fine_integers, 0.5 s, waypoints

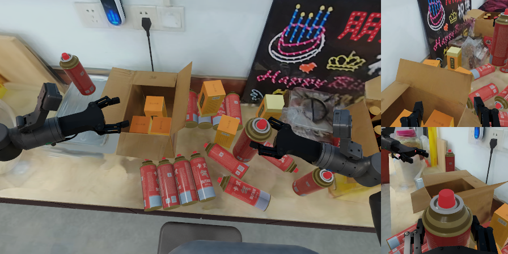R 375 -92 364, 34 94 -7, 94 -34 -1, 63. L 410 264 365, 49 -85 -20, -87 -50 -1, 71. Camera 129 60 837, 47 3 -88, 7 -100 0
37458,-9239,36365,-15225,-10542,-14073,6341,41015,26351,36507,17655,-10232,14495,7117

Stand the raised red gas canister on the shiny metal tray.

34701,1581,38977,-12828,-12626,-11718,2280,34023,13994,35969,14846,-12795,12001,7239
